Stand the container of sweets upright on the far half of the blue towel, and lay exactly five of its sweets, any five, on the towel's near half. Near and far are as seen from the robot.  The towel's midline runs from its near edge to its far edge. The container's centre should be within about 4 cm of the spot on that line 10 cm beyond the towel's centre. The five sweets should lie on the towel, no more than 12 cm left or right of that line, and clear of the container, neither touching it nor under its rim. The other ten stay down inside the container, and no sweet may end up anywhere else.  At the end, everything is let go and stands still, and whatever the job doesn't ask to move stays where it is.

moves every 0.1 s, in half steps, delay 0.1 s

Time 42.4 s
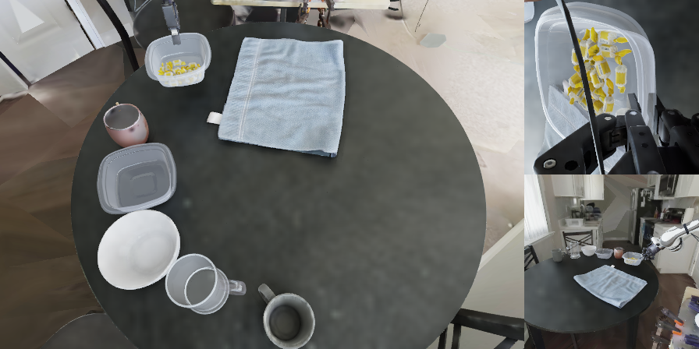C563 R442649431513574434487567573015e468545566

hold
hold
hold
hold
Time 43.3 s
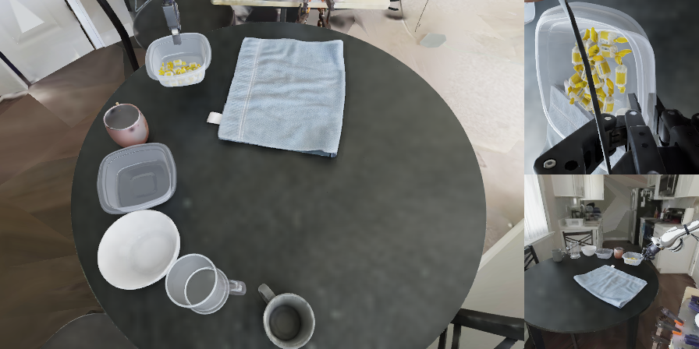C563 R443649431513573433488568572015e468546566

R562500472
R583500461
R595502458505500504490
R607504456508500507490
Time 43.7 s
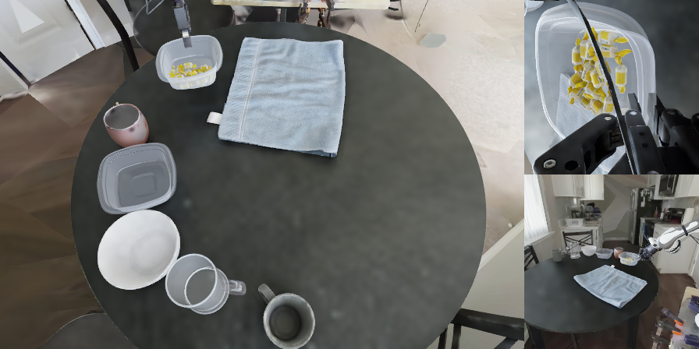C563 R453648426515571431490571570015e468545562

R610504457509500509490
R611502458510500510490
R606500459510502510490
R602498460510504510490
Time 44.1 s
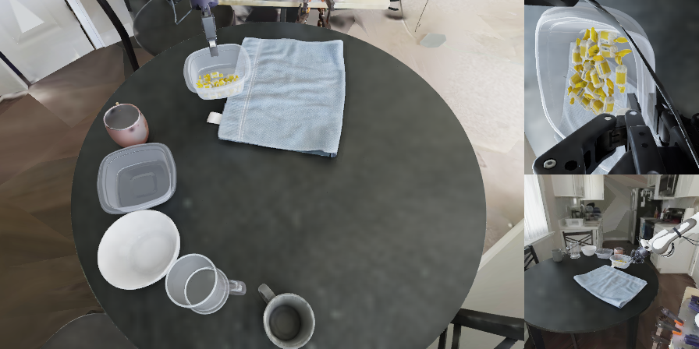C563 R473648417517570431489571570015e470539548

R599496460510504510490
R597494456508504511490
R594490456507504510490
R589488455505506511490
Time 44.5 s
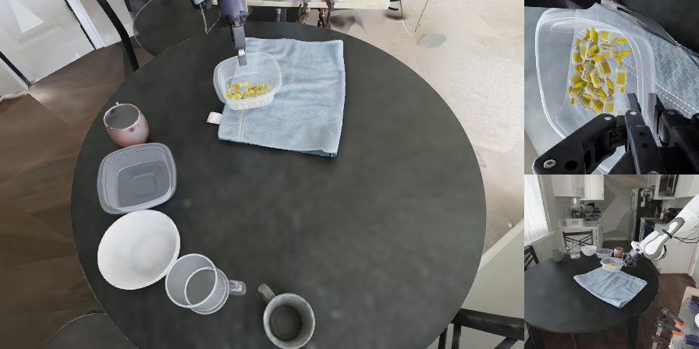C563 R493649410518571432489570571015e479532530

R583488457505506511490
R564496463504506512490
R551504468503504510490
R525516477501504512490
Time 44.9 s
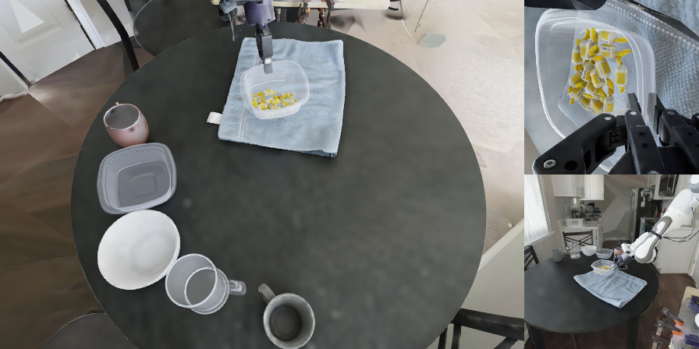C563 R510650403517573434489568572015e490528516

R506526481500504510490
R491536484500506510490
R484542482499504508490
R481540481498504507490e498534467
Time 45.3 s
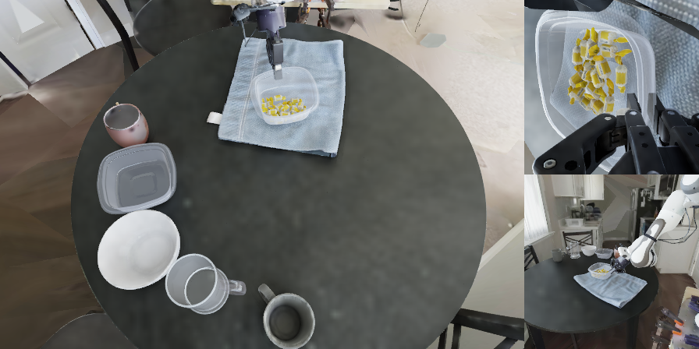C563 R515654403516574434489567573015e495529509

R479534478498502507490
R477522475496500508530
R478514477498500507530
R480512480499500506530
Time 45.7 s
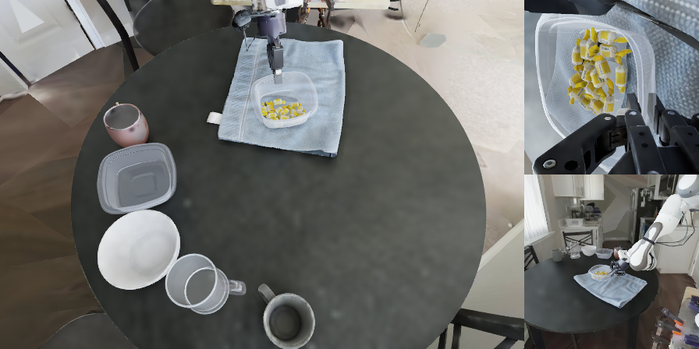C563 R515659403515573434489568573020e494532506

R479508481500500507520
R479504481499500508510
R477502479499500508500
R483502483499500506500
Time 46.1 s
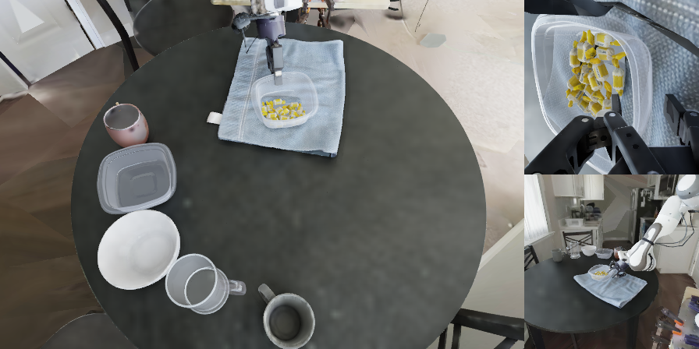C563 R514660402514574434489568573045e493533505

R491502487
R495504494
hold
hold
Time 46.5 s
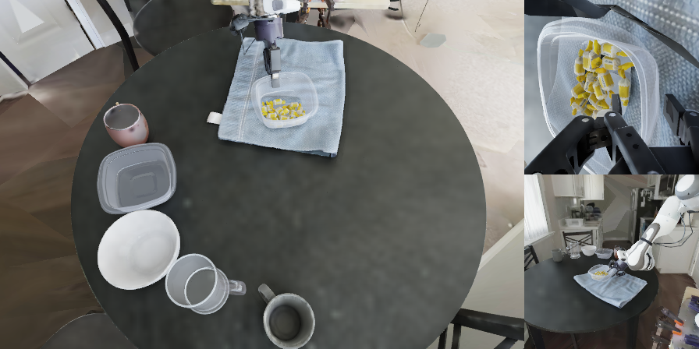C563 R513660400513573433488568572045e494534505

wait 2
R499478518
R495460534
R492434553
R490414574
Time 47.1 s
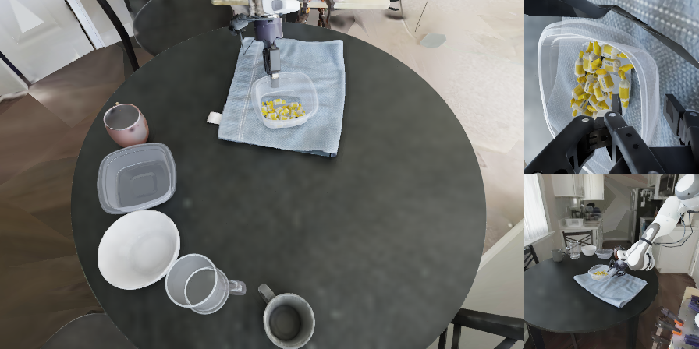C563 R512659400512573433488568572045e494533506

R492410578508498501500
R497414577515498504500
R503438552529496506500
R510456530541496509500
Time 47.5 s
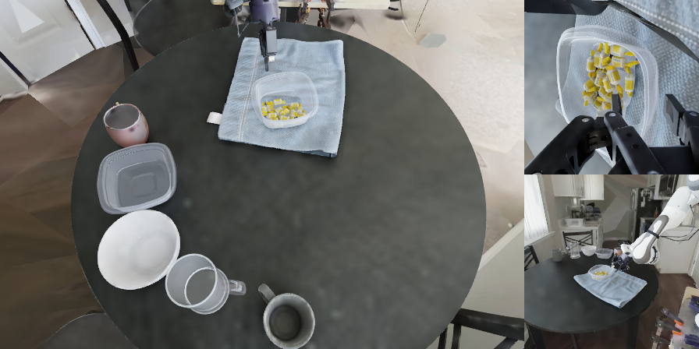C563 R510649406513574434487567573045e495524514

R513474508551496512500
R511478487553496515500
R510484466553498515500
R506488454553498515500
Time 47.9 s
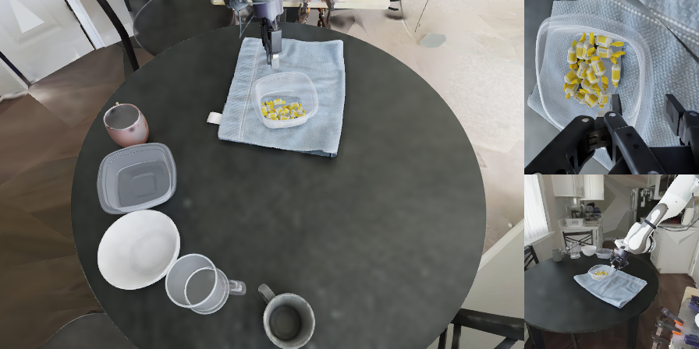C563 R512647406511589455480546586045e507515516

R503500443553500515480
R499510434552500514480
R494520430547500513483e481574417
R491532430541500512493e462594411
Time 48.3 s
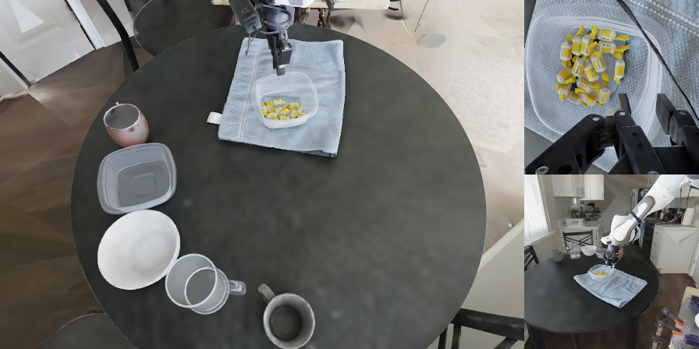C563 R515645399506598481474519595028e516516508

R483536440531502509500
R482534449524504505500
R486524463514506502500
R488510474508506504500e478538477
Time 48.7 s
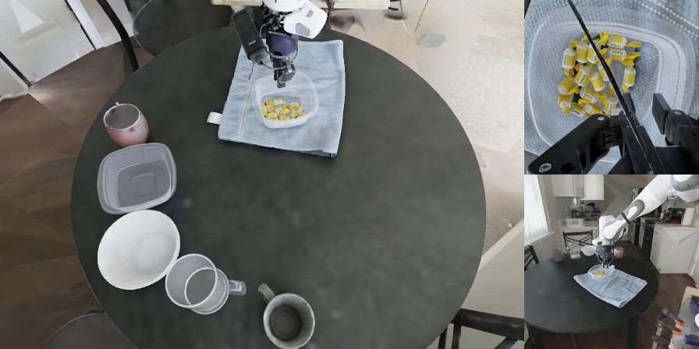C563 R515649392502600498471503596024e513525498

R489500485504506505500e482522489
R491496491502506503500
R489494495
R486494498
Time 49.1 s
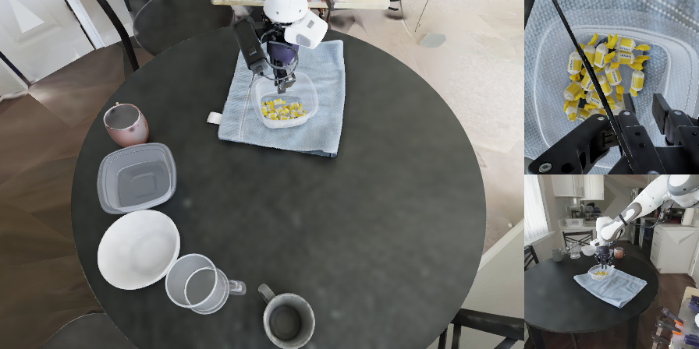C563 R515650390501600500472500596024e512529496

R489494498
R493498500
hold
hold
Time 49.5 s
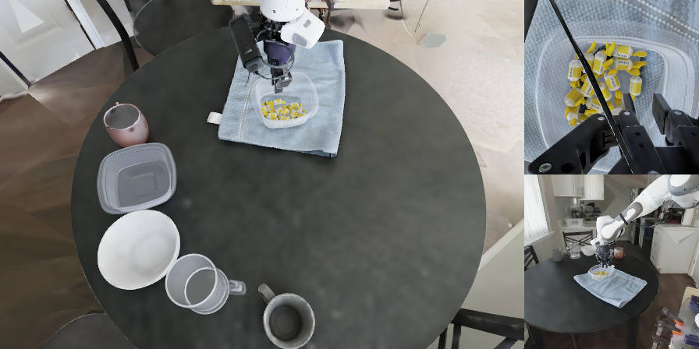C563 R513649390501600500474500597024e510530496

R506502501
hold
hold
hold
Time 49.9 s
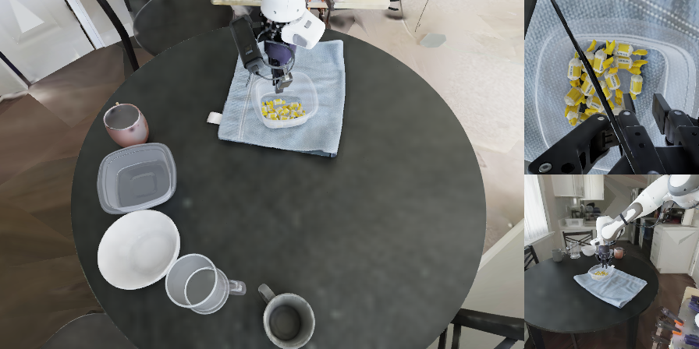C563 R514650390501600500474500597024e510530496

hold
R499518506496502501500
R497538510493504500500
R498558511493504500500
R497574512493502500500e471528494
R497574510e467534492
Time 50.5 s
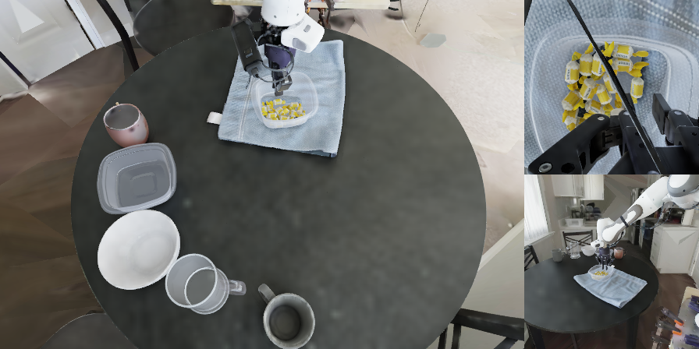C563 R514652390501600499475501597024e510531495

R501570504495502496500
R504546502495502496500
R506524498495500496500
R504506495495500496500
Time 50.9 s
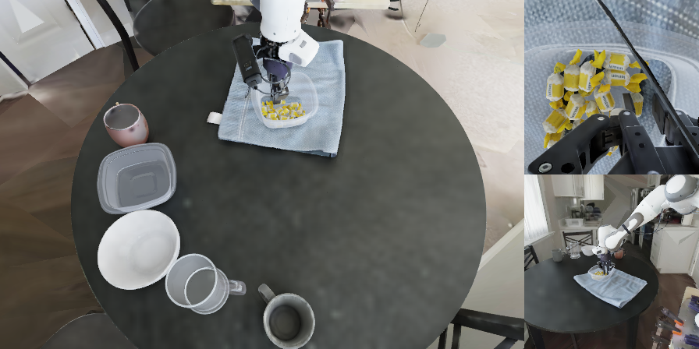C563 R513664392500600499476501597024e506536493

R502496493
R502496493
R501498494
R500508497
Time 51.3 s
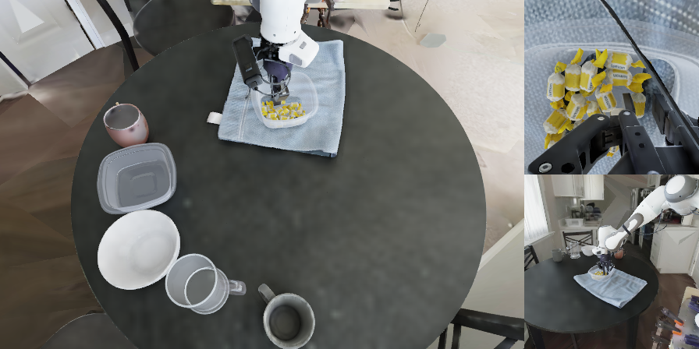C563 R513664391501600498476502597024e505537493

R503518500
R502524503
R502528503
R500522503e486516498
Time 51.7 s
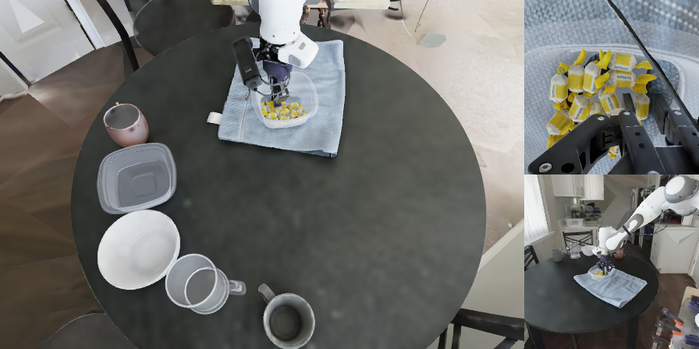C563 R514665391502600497476503597024e505538493

R497516502e489512498
R498510501
R498508501
R501508502
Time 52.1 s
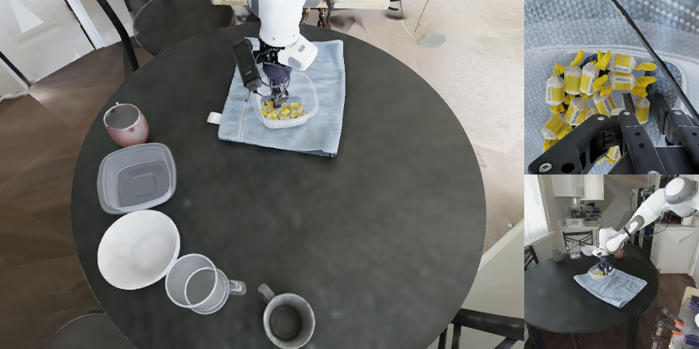C563 R513667391501600497476503597024e504539493

R501508502
R501508502
R501506502
R501506502
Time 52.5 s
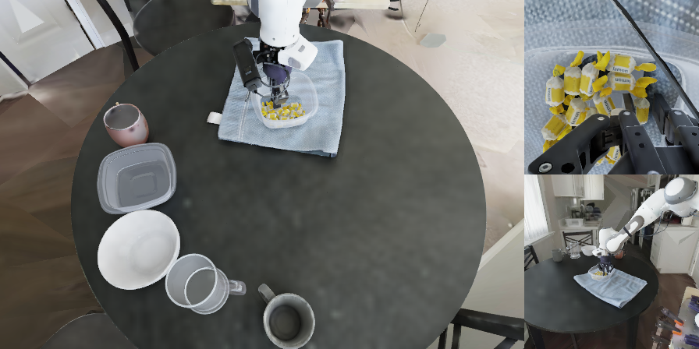C563 R513667391501600497476503597024e503539493

R501506502
R501506502
R501506502
R501506502
R501506502500500500476
R501508502500500500476
R503506500500500500479
R503504500500500500488
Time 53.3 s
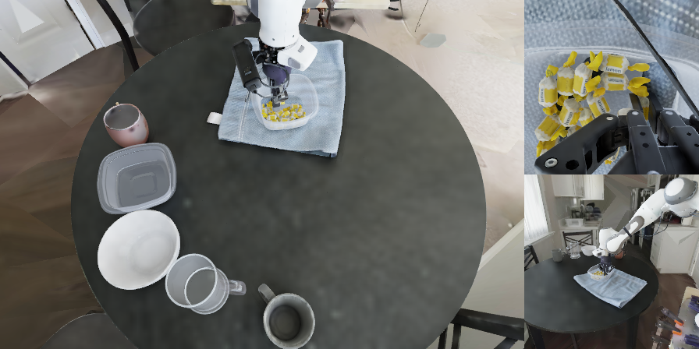C563 R513667391501600497476503597012e503539493

R503496500500500500488
R503488500500500500488
R503450500
R503414500e496460532
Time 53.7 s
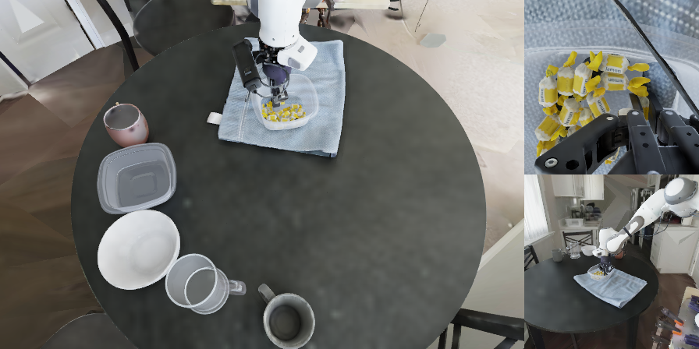C563 R513667391502600497476504597012e503539494

R500376503e499442546
R494348509
R488376514503498508490
R491414519505498506490
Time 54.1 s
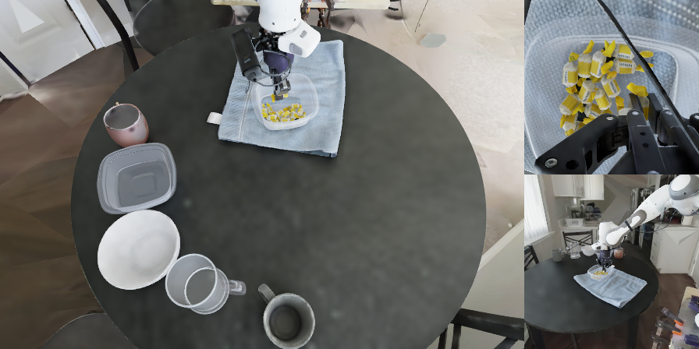C563 R514655389504600494477506597012e501536497

R499452523506498505490
R504474526507498502490
R504480526507498502490
R503480525507498502490
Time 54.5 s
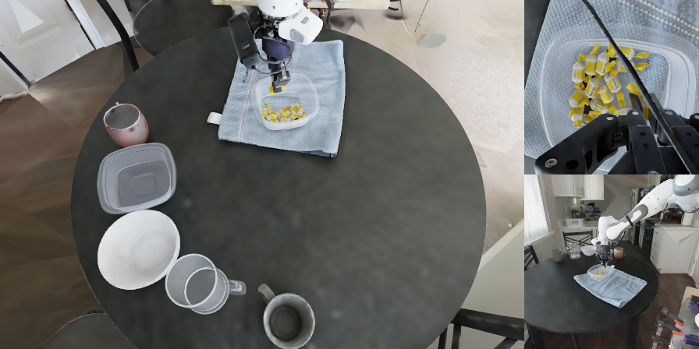C563 R513649389502600494477506597012e502532499

R503478520
R501478514
R499484508
R498492504
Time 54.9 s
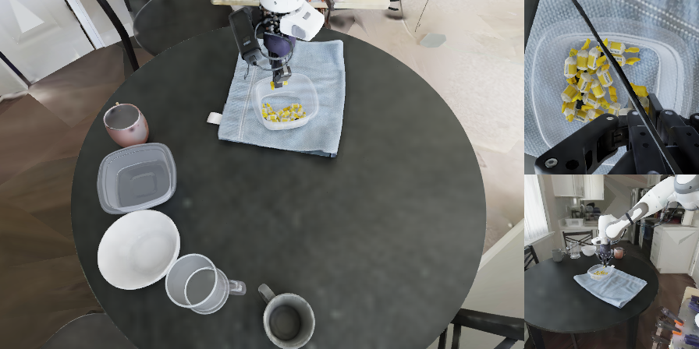C563 R514647391502600497476504597012e503530500

hold
R499506498
R499508496
R499508496
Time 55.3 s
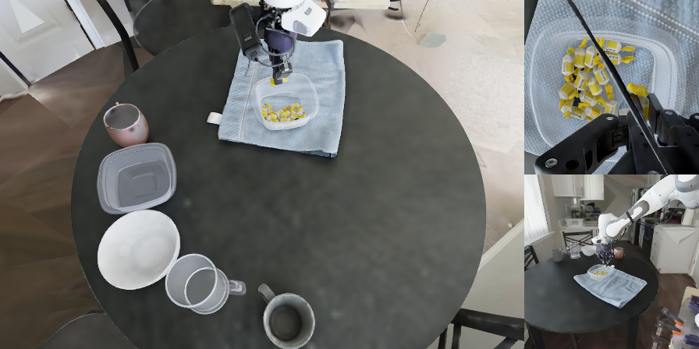C563 R514646392501600497476503597012e504529501

R500506493
R502504493
R501502492
R501502492
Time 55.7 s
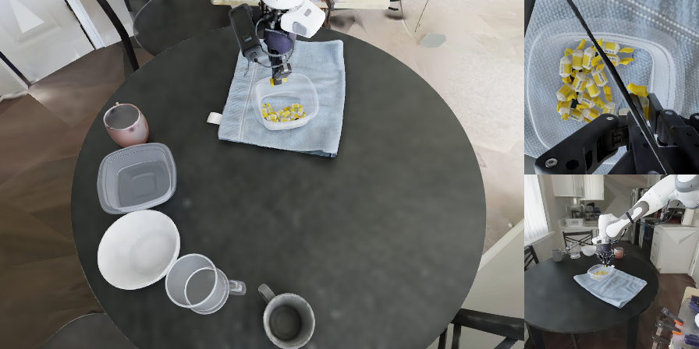C563 R513646392500600498475502597012e504529501

R501502492
R501502492
R510502507499510498490
R519502523499518498490
R536502553499534498490
R549502581500544500490
R559496611501554502490
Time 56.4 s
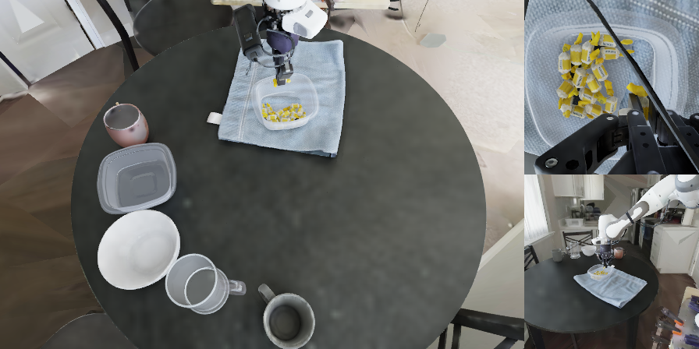C563 R516647393502600497481503598012e504529501

R558488631502560503490
R556484645502564506490e550408582
R557484652503566508490e557408587
R556486655503568508490
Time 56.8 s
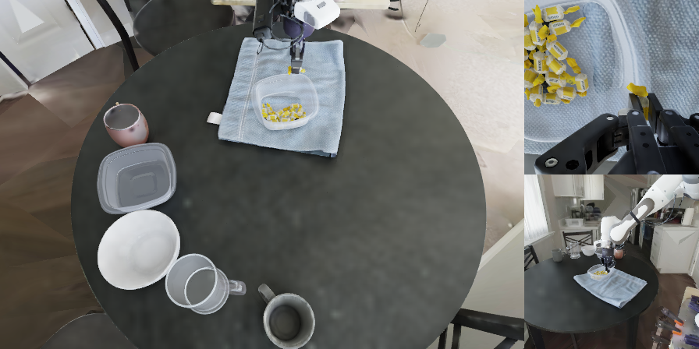C563 R528648407504600497512502599012e510520507

R556490655502568506490
R550500647502568506490
R543510640503568508490
R528528616503566508490
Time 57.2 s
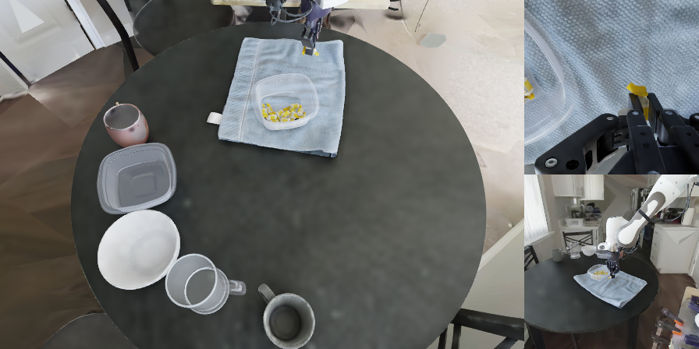C563 R538647422504600498540500592012e516511515

R518542596503564508490
R508560568502562506490
R504574549502560506490
R499578533501554504490e478530457
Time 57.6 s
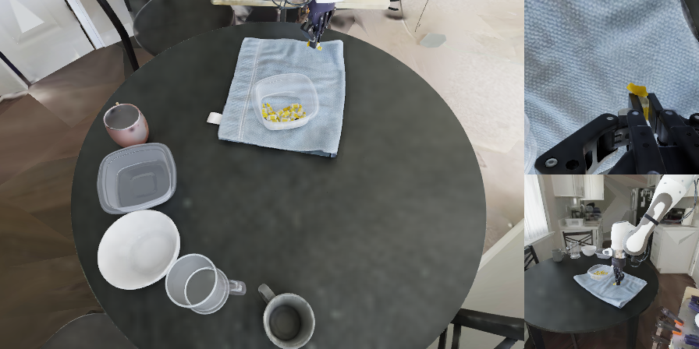C563 R542653435502600499569500572012e522508518

R502582523501548502490e469540448
R505570516502536499490
R504558512503528498490
R505540506502518499490
